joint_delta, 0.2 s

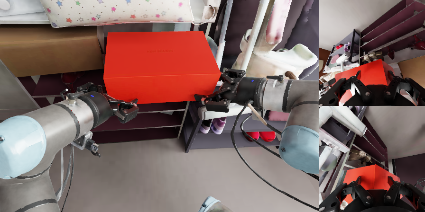R joints 49 -125 130 -100 -28 -92, 436 -188 722, 60 65 -46, -77 64 -10, 88. L joints 28 -119 137 -162 -63 -11, 422 49 721, 74 -42 -52, 55 83 11, 88. Camera 76 0 1121, 59 -10 -80, -11 -99 5

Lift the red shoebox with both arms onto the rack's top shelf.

R535548493399497567499 L547548477464455531500
